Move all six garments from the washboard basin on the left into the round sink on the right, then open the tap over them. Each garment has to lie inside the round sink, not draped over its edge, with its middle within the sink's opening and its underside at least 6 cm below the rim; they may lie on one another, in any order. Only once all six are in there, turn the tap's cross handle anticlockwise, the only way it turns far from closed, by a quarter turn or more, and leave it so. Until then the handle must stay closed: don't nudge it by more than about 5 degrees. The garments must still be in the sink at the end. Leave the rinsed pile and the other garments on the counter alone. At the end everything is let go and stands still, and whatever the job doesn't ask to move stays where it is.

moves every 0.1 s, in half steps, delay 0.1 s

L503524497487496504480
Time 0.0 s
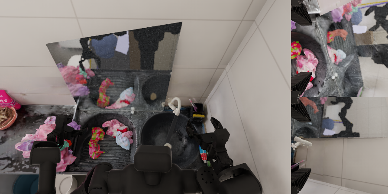C558 R565696347488528595599499513106e592700208 L400765371532559574592498461105e389753255

L504546493471494508480
L510550493467496507483
L507550494467494507492e468464557
L507552494467494509500e464444550
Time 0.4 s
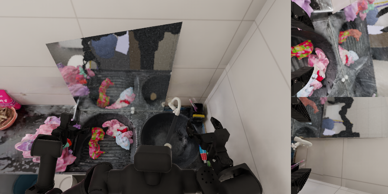C558 R565696347488528595599499513106e592700208 L401774369526574562594496466086e385750262

L504552493467492509500
L503556489467492507500
L504556491465492508500
L504556491465492508500e477398550
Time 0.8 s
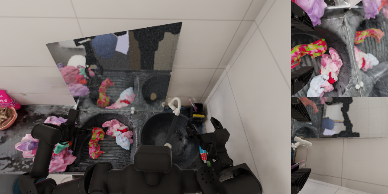C558 R565696347488528595599499513106e592700208 L403785367518588544596494473085e379737273

L501560487465492508500e484398554
L501564483463494508500
L501564483463494508500
L500562485463492510500
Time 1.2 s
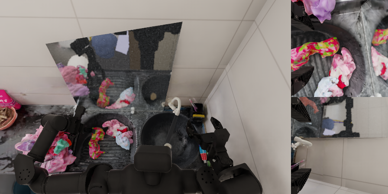C558 R565696347488528595599499513106e592700208 L404796366511597522598493479085e376719285

L500562484463492510500
L497538488477496508500
L497532490481496507500
L502536491479494506500
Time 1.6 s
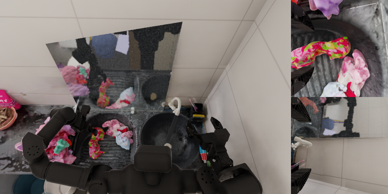C558 R565696347488528595599499513106e592700208 L405805364505600502599495485085e380708301

L502536491479496506500
L498522492487498504500
L499518496490498503500
L501520496488496501500
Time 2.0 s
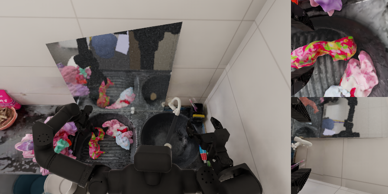C558 R565696347488528595599499513106e592700208 L405810363502600491599497488085e385704312

L503520495488498503500e525490537
L500516494490498503500
L498512494492498502500
L499512496492498502500
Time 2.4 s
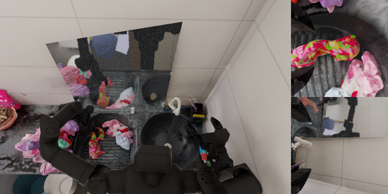C558 R565696347488528595599499513106e592700208 L405814362501599484599498490085e390703319

L501512498492498502500
L501512496494498502500
L501508496
L501504498
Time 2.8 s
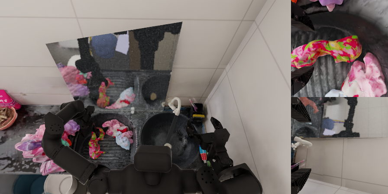C558 R565696347488528595599499513106e592700208 L405816361500598480600498491085e392704322

Le508496508
Le507496509
hold
hold
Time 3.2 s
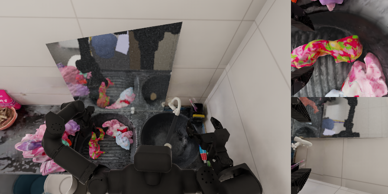C558 R565696347488528595599499513106e592700208 L405816361500598480600498491085e393704323

hold
L499532498498494501500
L499560498497488503500
L495556491497490503500
L495554491499494502500
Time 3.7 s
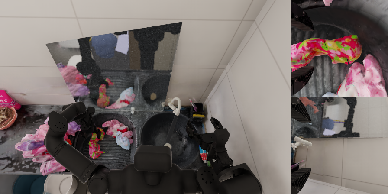C558 R565696347488528595599499513106e592700208 L406823362500598479600499496085e394706325

L496556493499494502500
L497552490
L498530494
L498524494
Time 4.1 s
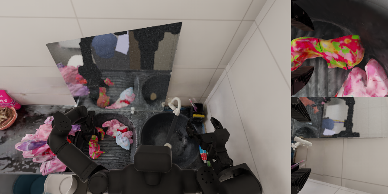C558 R565696347488528595599499513106e592700208 L405832360500598478600500499085e395711327

L499526498
L500526494
L501522496
L501518498
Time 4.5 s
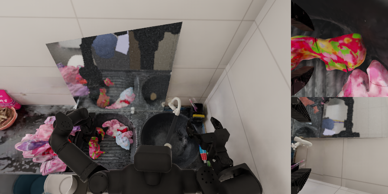C558 R565696347488528595599499513106e592700208 L405837359500598478600500499085e395714328

L499514498
L499512498
L500510500
L500510500
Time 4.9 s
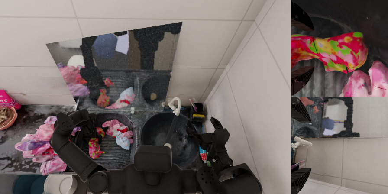C558 R565696347488528595599499513106e592700208 L405840358500598478600500499085e396715328

L500510500
L499508498
L500504500
hold
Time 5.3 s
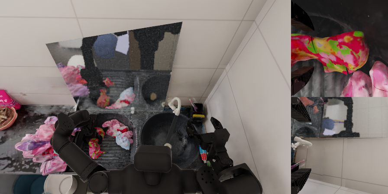C558 R565696347488528595599499513106e592700208 L405842358500598478600500499085e396716328

hold
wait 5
L498500501500498500460
L498500501500498500460
L500500500500500500460
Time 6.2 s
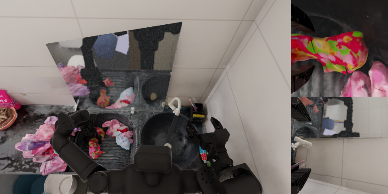C558 R565696347488528595599499513106e592700208 L406842358501598478600499500063e396716329

L493502498501500502460
L491502498501500502460
L491502498499500502460
L491502498499500502460
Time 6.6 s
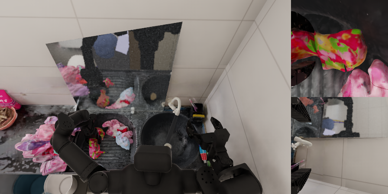C558 R565696347488528595599499513106e592700208 L406842358501598478600499500061e396715328

L490476503
L492452508
L507426510505500496490
L519410507509500495490
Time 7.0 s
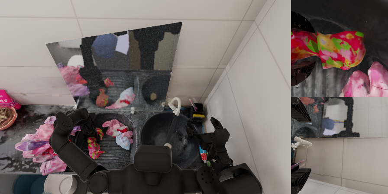C558 R565696347488528595599499513106e592700208 L405835359499598478600501500061e395713327

L523402502509498493490
L526400503510500491490
L530402504510500493490
L538404502510498493490
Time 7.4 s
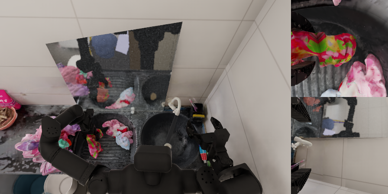C558 R565696347488528595599499513106e592700208 L408817359503599484600497500061e388704316

L559414504512500490490
L574424506514500490490
L578446505510500491490
L574464504509500493490
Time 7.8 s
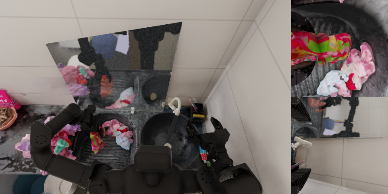C558 R565696347488528595599499513106e592700208 L422800359509599492600491501061e384699308

L569474503507502496490
L573476502507502494490
L574476504509502493490
L571478503507502494490
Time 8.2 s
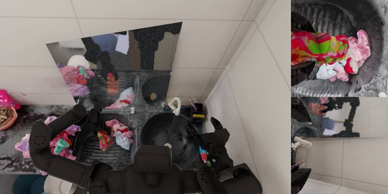C558 R565696347488528595599499513106e592700208 L434796360511599497599489501061e385697308

L573478502507500494490
L574478504507500496490
L573478500507502496490
L573478500507502496490
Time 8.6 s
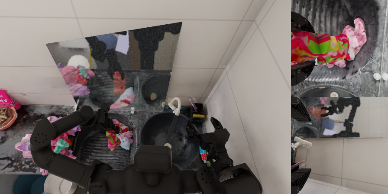C558 R565696347488528595599499513106e592700208 L448792361515599502599485501061e387694310

L573480500507502494490
L573480500507502494490
L573480500505500495490
L573480500505502495490
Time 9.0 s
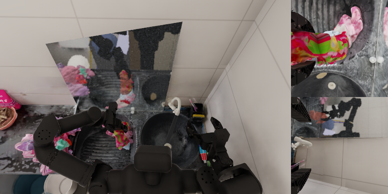C558 R565696347488528595599499513106e592700208 L464788362518598507598482501060e391690314

L567480502507502496490
L546486500
L536490496503502497490e506508513
L537490500e504512513
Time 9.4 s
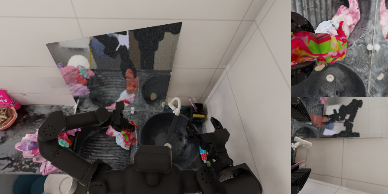C558 R565696347488528595599499513106e592700208 L474786363519597511598480499060e395688319

L537490498501500496490
L531490500
L524492497501502498490
L522494498
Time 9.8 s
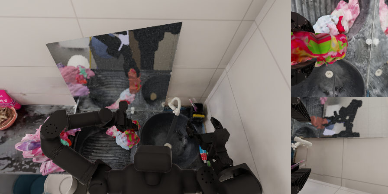C558 R565696347488528595599499513106e592700208 L479784363521597512598479499060e396689321

L518494499501500498490e498516507
L516494500e493522506
L514496498
L514494498501502498490
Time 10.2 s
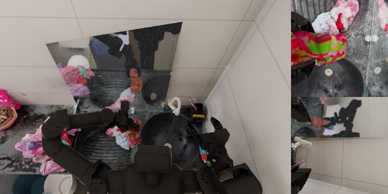C558 R565696347488528595599499513106e592700208 L482784363522597513598478499060e397691322

L514494498
L512496499
L508496498e495516504
L506496498e494516500
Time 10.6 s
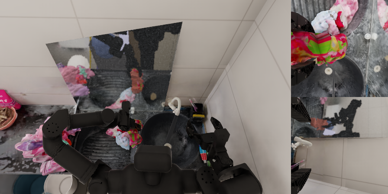C558 R565696347488528595599499513106e592700208 L483783363522597514598478498060e397691323

L506498498
hold
hold
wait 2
L531500500502500493490
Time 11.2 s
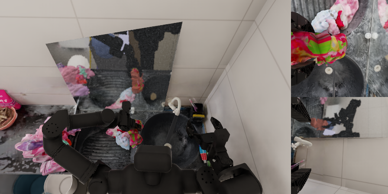C558 R565696347488528595599499513106e592700208 L484783363522597513597478498060e397693324

L560504498503500487490
L571510493502502485490
L571510493502502485490e519532532
L573510492502502485490e518540534
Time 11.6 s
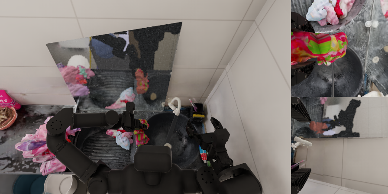C558 R565696347488528595599499513106e592700208 L495784363531594516595469498060e400694328

L572510490500502485490
L572512490502502485490
L571514495502502485490
L570516491500502485490e525550530
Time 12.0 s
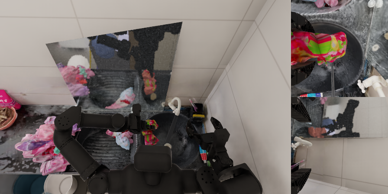C558 R565696347488528595599499513106e592700208 L512786362543589517590457496060e405702335

L567524496502502485490e520562528
L566534492501502481490
L562538493501502483490
L552548494499500490490
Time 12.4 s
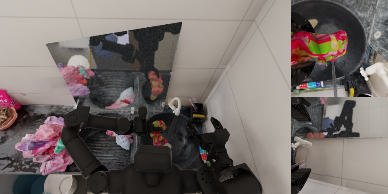C558 R565696347488528595599499513106e592700208 L524790362552583518585448494060e410710340

L548556493498500494490
L544558494499500496490e539556520
L538562494e536558517
L534566495
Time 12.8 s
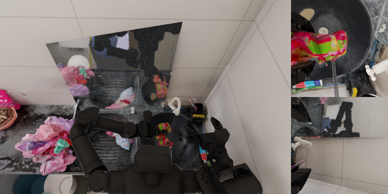C558 R565696347488528595599499513106e592700208 L535802361556581519583444493060e419720345

L532566495499500498490
L524570495
L519574495
L517574495500500500490
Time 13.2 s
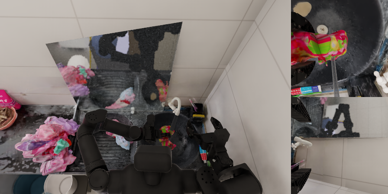C558 R565696347488528595599499513106e592700208 L540813361557580519582443493060e426728347

L517574495
L517576495
L517572495499498498490
L517572495
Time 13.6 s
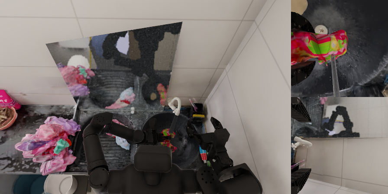C558 R565696347488528595599499513106e592700208 L544828361558579519581442493060e433736347

L517574495
L517568495
L510544497e510542485
L507536496e504540484
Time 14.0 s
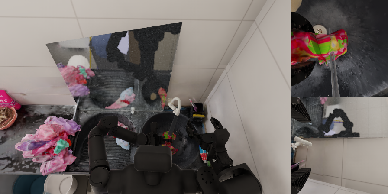C558 R565696347488528595599499513106e592700208 L548841360558579519581442493060e439744346

L509534502
L510532499
L510526499
L506524498
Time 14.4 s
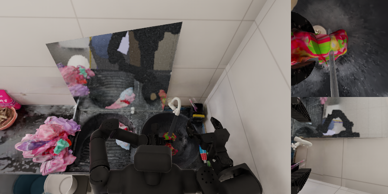C558 R565696347488528595599499513106e592700208 L550847361558579520581442494060e441750344

L506518498e498526486
L503514497e496526485
L501516496
L500516494
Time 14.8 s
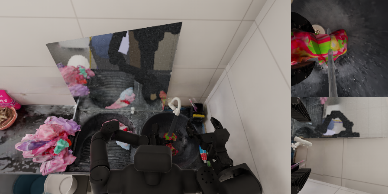C558 R565696347488528595599499513106e592700208 L551849362558579520581442493060e442753342

L504516491
L504516491
L500512494e497518488
L498508494e493516490
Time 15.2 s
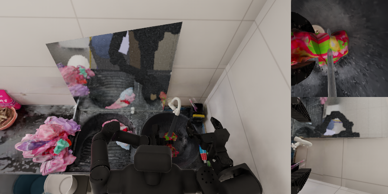C558 R565696347488528595599499513106e592700208 L552851361558579520581442493060e443755341

L497506497
L496504499
L495504497
L495504497
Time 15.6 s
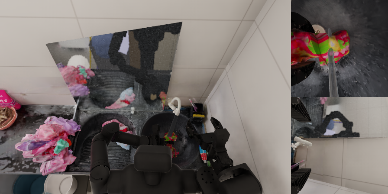C558 R565696347488528595599499513106e592700208 L551852361558579519581442493060e442756340

L499504496
hold
hold
hold
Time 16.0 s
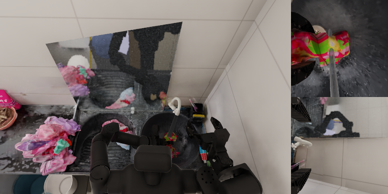C558 R565696347488528595599499513106e592700208 L551852360558579519581442493060e442757340

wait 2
L500500500502500499528
L500500500502500499528
L499500498500502500525
L500498500499502498511
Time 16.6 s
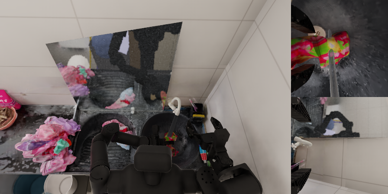C558 R565696347488528595599499513106e592700208 L551853360558579519581442493085e442757340

L501498504
L499500504
hold
hold
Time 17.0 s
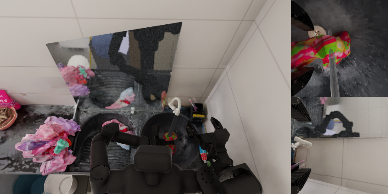C558 R565696347488528595599499513106e592700208 L551853360559579519581442493087e440756340

L480472495
L459446489
L446428494499496502500
L445420497497494505500
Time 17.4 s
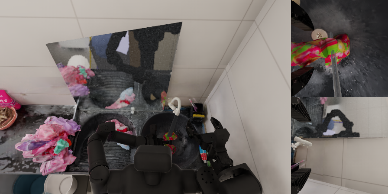C558 R565696347488528595599499513106e592700208 L545846359558579519581442494087e434753340

L440414502495494505500
L437412503495492505500
L433414506495492505500
L433416504495492505500
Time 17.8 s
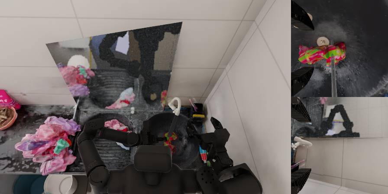C558 R565696347488528595599499513106e592700208 L531830359552583520584446501087e420743340

L427428506493488510500
L424440503489484513500
L430456503488482516500e459474478
L434466502488480518500
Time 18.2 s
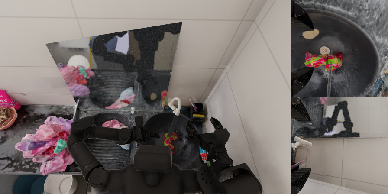C558 R565696347488528595599499513106e592700208 L513816360540590518589457515087e408734336

L457478502493486510500
L454484500493486510500
L435490499488482516500
L451490501491486513500
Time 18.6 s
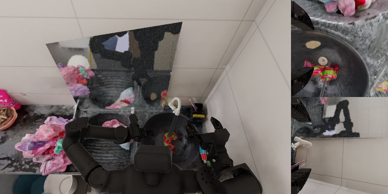C558 R565696347488528595599499513106e592700208 L501814360528595515590468530087e403731333

L451494501491486513500
L439498496488482516500
L451498501491484513500
L452504501491486513500
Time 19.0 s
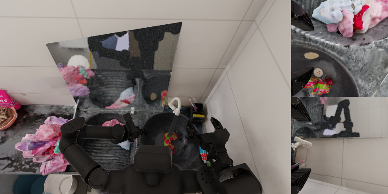C558 R565696347488528595599499513106e592700208 L491813360518598511589479540087e400729331

L437510499488482516500e487508485
L449510502491484513500e487512485
L452512499491484511500
L448514498489484513500
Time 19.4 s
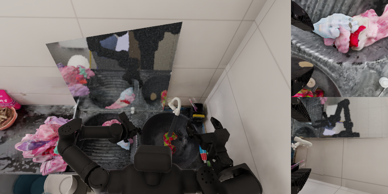C558 R565696347488528595599499513106e592700208 L480815360506600505585492552087e398730329

L448516500489484513500
L472510497494492508500
L475508499495494505500
L473508499493494506500
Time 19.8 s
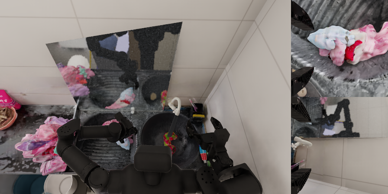C558 R565696347488528595599499513106e592700208 L473817360500600500581500559087e397730328

L471508500494492508500
L479506500496494507500
L483506499497496505500
L487504499499496502500
